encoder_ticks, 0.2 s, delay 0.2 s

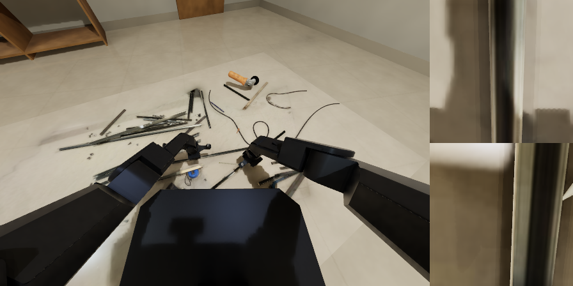R joints -39 18 80 -45 39 55 -6, 496 -201 27, -5 -1 -100, 79 61 -4, 44. L joints 32 -9 -40 38 -12 -50 -38, 537 139 43, 4 -6 -100, -98 -19 -3, 45. Torso joints 328. Base. Camera 220 26 751, 50 -1 -87, -1 -100 1
1600,2249,2957,1538,2490,2673,1982,44,2412,1946,1594,2485,1915,1479,1614,45,328,0,0,2048

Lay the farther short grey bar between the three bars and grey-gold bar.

1589,2306,2922,1415,2458,2742,2029,44,2433,1965,1569,2415,1890,1494,1662,46,328,0,0,2048
